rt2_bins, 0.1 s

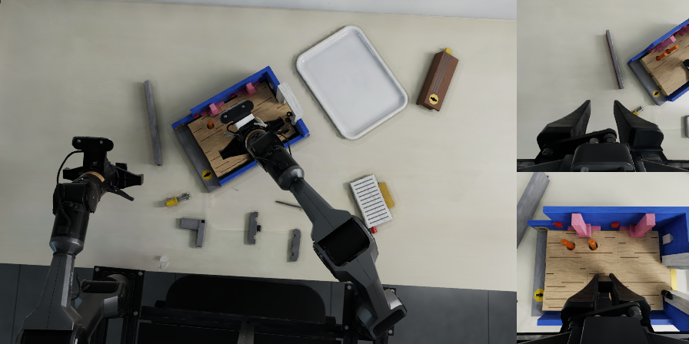R 399 23 58, 34 24 -91, 56 -83 0, 18. L 278 306 158, 40 -1 -92, -1 -100 1, 41. Camera 127 -26 1315, 14 1 -99, 7 -100 0

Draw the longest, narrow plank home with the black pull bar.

0 130 126 138 128 128 126 255 128 128 128 128 128 128 150
